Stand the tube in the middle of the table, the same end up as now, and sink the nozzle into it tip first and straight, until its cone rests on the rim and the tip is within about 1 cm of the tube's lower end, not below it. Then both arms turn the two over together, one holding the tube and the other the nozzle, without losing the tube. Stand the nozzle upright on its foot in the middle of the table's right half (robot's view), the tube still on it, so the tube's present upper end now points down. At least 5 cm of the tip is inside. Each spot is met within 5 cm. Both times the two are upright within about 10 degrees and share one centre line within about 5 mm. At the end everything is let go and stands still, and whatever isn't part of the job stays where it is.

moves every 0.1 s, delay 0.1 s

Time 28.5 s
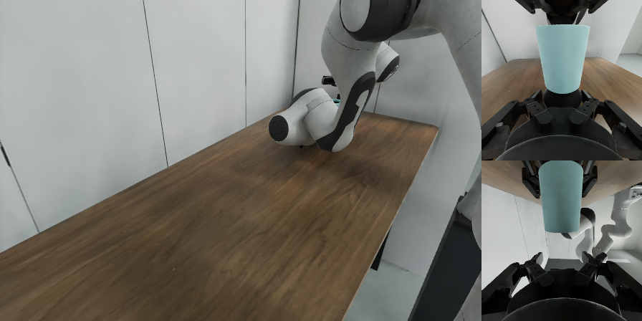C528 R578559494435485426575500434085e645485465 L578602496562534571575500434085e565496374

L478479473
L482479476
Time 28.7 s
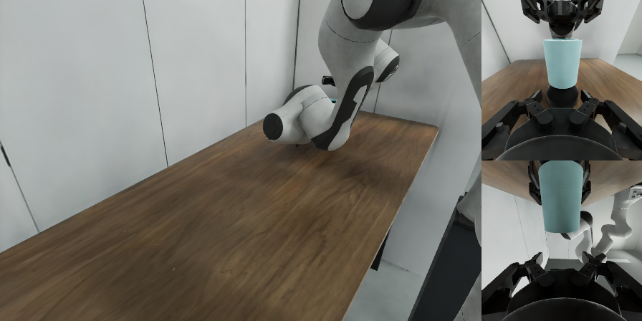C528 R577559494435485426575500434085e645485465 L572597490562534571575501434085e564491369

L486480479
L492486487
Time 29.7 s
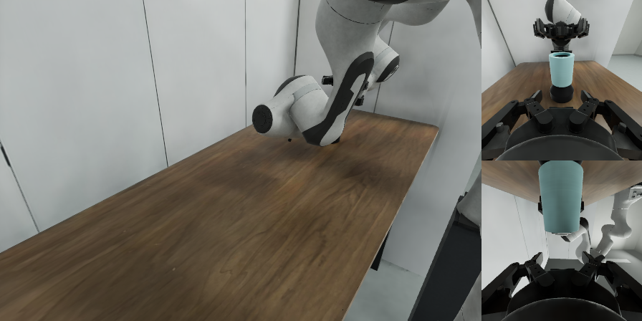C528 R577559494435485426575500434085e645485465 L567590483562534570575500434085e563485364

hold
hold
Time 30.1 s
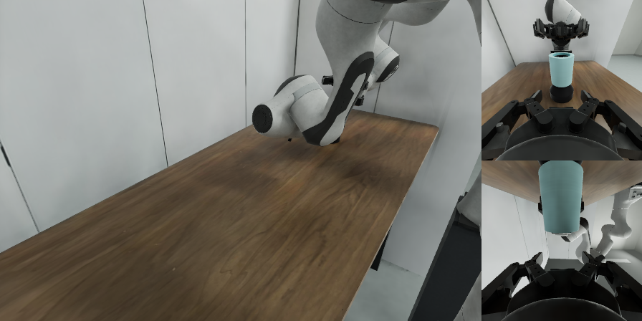C528 R577559494435485426575500434085e645485465 L567590483562534570575500434085e563485364

hold
hold
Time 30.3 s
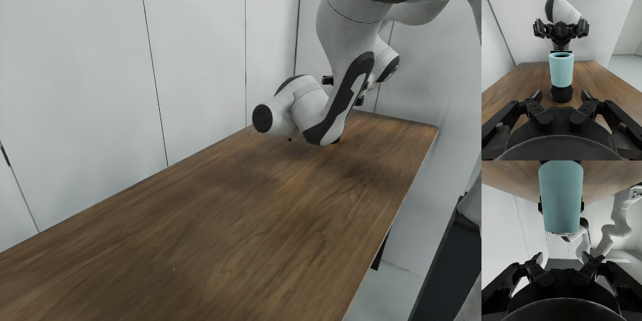C528 R577559494435485426575500434085e645485465 L567590483562534570575500434085e563485364

hold
hold
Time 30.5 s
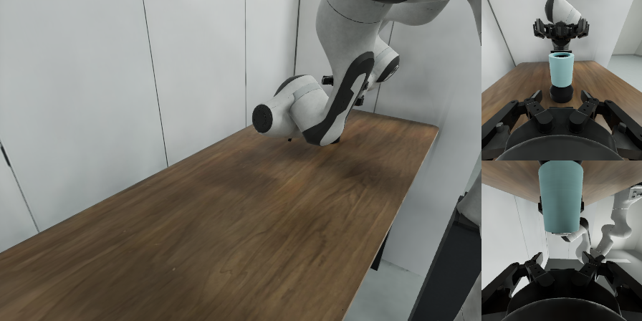C528 R577559494435485426575500434085e645485465 L567590483562534570575500434085e563485364

done
